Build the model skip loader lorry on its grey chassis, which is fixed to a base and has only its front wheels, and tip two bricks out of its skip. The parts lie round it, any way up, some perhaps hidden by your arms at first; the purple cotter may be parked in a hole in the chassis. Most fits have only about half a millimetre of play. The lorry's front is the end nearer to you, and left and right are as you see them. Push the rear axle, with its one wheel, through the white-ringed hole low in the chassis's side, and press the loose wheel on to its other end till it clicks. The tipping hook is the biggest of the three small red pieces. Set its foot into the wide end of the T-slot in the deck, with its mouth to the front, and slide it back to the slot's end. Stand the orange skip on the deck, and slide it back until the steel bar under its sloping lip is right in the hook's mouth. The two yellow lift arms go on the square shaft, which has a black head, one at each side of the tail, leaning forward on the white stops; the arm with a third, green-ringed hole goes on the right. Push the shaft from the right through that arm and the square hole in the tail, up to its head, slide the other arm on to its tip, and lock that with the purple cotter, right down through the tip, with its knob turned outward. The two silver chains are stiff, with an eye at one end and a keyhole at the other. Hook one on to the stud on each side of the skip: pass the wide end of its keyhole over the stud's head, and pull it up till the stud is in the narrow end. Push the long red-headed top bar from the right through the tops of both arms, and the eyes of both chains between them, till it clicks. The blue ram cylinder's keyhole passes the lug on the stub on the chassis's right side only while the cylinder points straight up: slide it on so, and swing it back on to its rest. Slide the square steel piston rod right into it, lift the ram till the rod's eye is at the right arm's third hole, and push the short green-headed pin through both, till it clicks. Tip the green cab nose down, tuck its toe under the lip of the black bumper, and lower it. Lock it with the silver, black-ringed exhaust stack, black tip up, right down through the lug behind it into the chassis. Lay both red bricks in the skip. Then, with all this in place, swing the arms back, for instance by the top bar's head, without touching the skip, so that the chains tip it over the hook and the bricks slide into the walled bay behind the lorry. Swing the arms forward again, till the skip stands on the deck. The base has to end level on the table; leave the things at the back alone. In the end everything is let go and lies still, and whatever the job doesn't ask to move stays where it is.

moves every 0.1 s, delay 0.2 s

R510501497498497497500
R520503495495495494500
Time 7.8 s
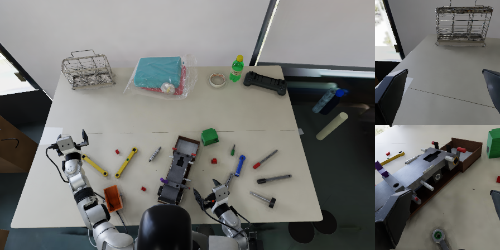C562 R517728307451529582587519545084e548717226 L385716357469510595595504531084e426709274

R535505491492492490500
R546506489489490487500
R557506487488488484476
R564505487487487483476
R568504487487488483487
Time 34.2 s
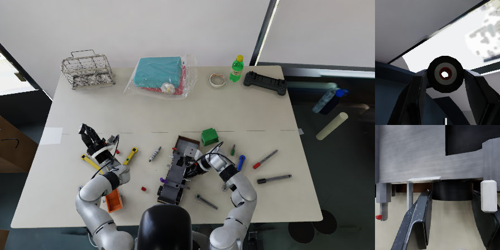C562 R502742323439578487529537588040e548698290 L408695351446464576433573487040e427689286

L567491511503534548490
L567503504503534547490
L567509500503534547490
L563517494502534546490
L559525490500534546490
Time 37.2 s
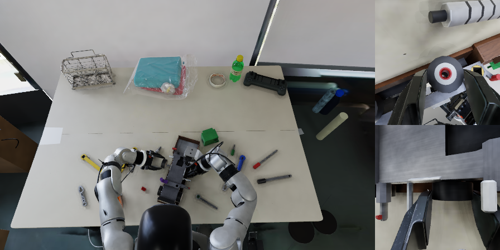C562 R502742323439578487529537588040e548698290 L477742334575566506527461588039e441691293

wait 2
L501500499
L502500497
L504501496
L506502495
L507502495
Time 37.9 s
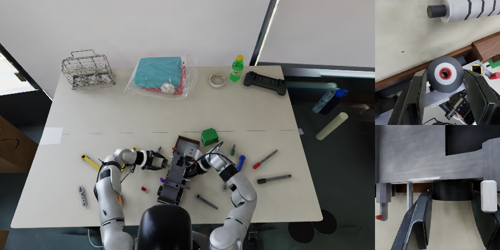C562 R502742323439578487529537588040e548698290 L477742333575566507526460588039e441689294

L507502495
L506501496
L503501498
L502500499
hold
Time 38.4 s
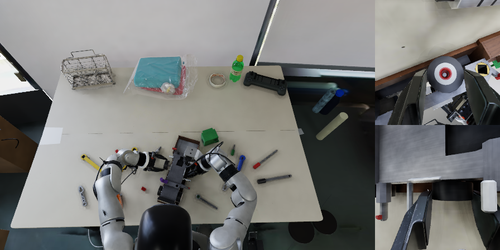C562 R502742323439578487529537588040e548698290 L480742332575566507527461588039e441687294

hold
L503500499
L505500498
L506500498
L507500497
L506500498
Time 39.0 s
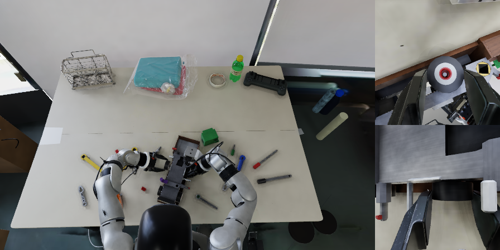C562 R502742323439578487529537588040e548698290 L480742332574566507527461588039e441686294

L506500498
L505500498e496499499
L506500498e496499499
L505500498
L504500498
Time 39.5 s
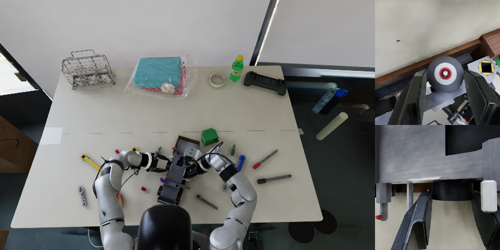C562 R502742323439578487529537588040e548698290 L482742331574567507527461588039e441685295

L502500499
hold
hold
hold
R500500500500500500514 L501500500500500500514
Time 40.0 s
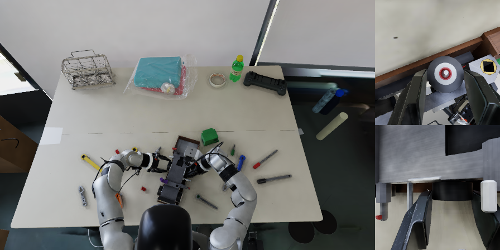C562 R502742323439578487529537588040e548698290 L483742331574567507527461588039e441685294

R500500500500500500509 L501500500500500500509
R500500500500500500507 L500500500500500500507
R502502500
R502502500
R502502500
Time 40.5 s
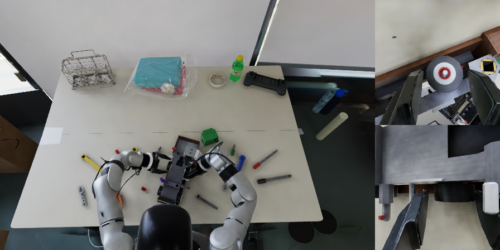C562 R502742322439578487528537589048e548697290 L483742331574566507527461588048e440684294

R509493501 L492492499
R516483502 L484484498500499499500
R524483503504511499500 L489467496500491486500
R530490502507523499500 L498457494500483473500
R529499502511533499486 L504449497499472461500
R525501504515538499486 L507446501498466455500
R526502506518542498492 L500448506495461453500e472505479
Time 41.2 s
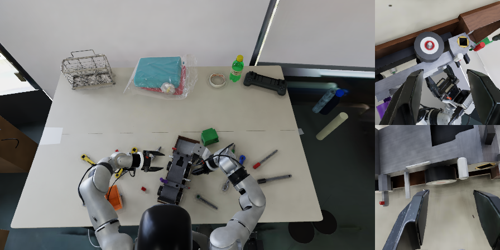C562 R510737325438579505543528586045e554698285 L478730332584550522503455589048e432679290

R530500508520545497500 L493451509494460452500e477512481
R534501508521547497500 L483457510491459454500
R539503507522549496500 L477460510490459454500
R538504505520545495500 L466471508486457455500
R534503505518541493500 L460480506483456456500
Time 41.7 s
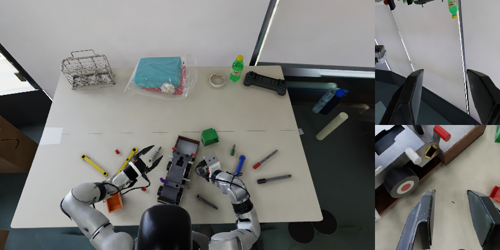C562 R518740328460568562588510546035e553717266 L473710336568498573427484567048e422681282

R524504502513529494500 L457491500480458457500
R514506499509520495500 L459500495479460457500
R506506497504509496500 L468510489476464458500e500523496
R499508494499502497500 L477514486475468458500e502524496
R496509493497498497500 L486516484474474458500
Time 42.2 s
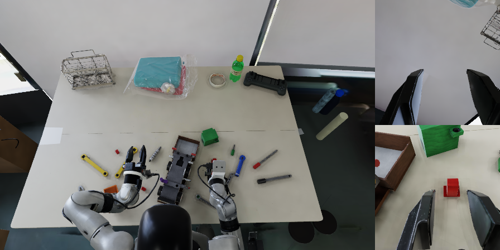C562 R530739332502549587600502496035e541727253 L453707337500500600413549500048e421687280

R495510493496497498500 L492518484473478456500
R494510493496497498500 L485524479470477456500
R495510493496497498500 L477529475468476457500e488507482
R496508494497498498500 L476528474471475461500e486506481
R497504496 L481521477475476464500
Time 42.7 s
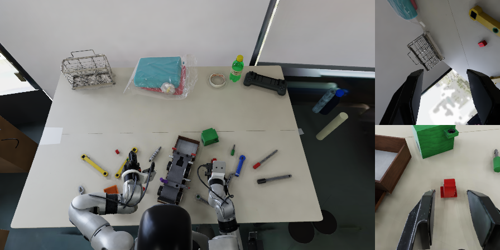C562 R530740332504549587600501494035e540727252 L445718329474549583468577444048e421692279

R498501498 L490512485483480470500
L495511488485485475500
L500508494490489480500
L499507497492491483500
L502504497494492486500
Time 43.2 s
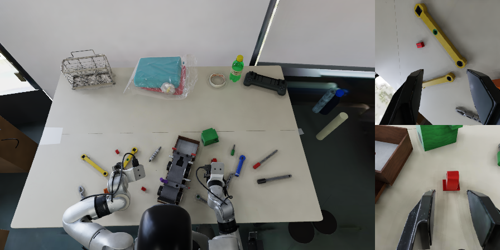C562 R529741331504550586600499496035e540727252 L438728320483584552524555420048e417695272

L504502496495493487500e498498498
L507502493495494487500e498497499
L508504491495494487500
L513501488495494484500
L517499486494494480500
